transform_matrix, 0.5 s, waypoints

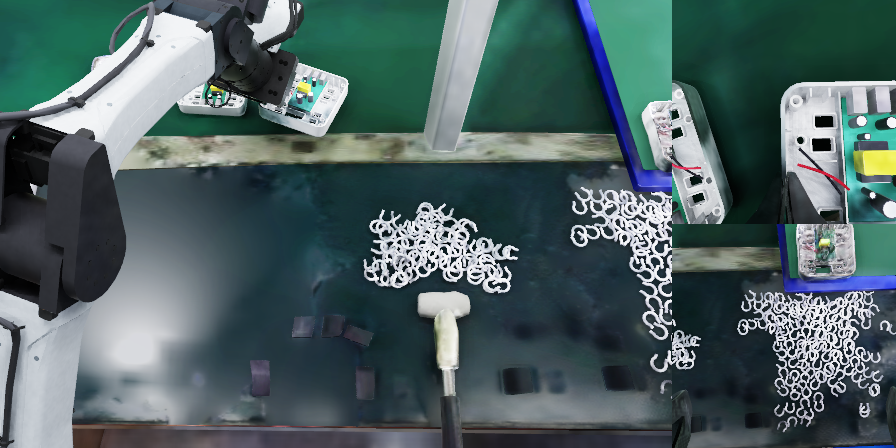R 275 -356 308, 47 -1 -88, -1 -100 1, 98. L 540 120 58, 43 -15 -89, -37 -93 -2, 2. Camera 21 13 712, 43 2 -90, 1 -100 -2
right matrix: 0.884 -0.012 0.467 0.275 -0.006 -1.000 -0.015 -0.356 0.467 0.010 -0.884 0.308; gripper: 0.098
left matrix: 0.823 -0.374 0.428 0.540 -0.343 -0.927 -0.151 0.120 0.453 -0.023 -0.891 0.058; gripper: 0.002

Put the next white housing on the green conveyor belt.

right matrix: 0.884 -0.012 0.467 0.275 -0.006 -1.000 -0.014 -0.356 0.467 0.010 -0.884 0.308
left matrix: 0.821 -0.152 0.551 0.581 -0.131 -0.988 -0.077 0.122 0.556 -0.009 -0.831 0.019; gripper: 0.000
